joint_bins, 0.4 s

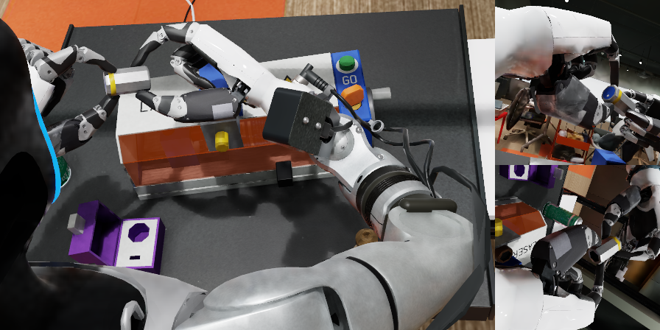R joints -49 -40 63 32 41 -53 8, 309 38 266, -24 97 -1, 85 21 48, 24, tips 10 84 183, 0 124 182, -11 83 117, -28 85 117, -46 87 119. L joints -2 58 -14 -21 29 -20 33, 299 61 273, 56 -77 -32, -36 12 -92, 23, tips 6 -83 183, -4 -124 180, -16 -83 118, -33 -83 117, -51 -87 118. Camera -117 -199 740, 55 19 -81, 11 -98 -16

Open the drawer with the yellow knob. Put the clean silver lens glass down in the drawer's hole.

128 128 127 128 129 129 129 0 128 128 128 128 128 128 128 128 128 128 128 128 128 128 128 128 128 128 128 128 128 128 99 128 130 129 128 125 129 128 128 128 128 128 128 128 128 128
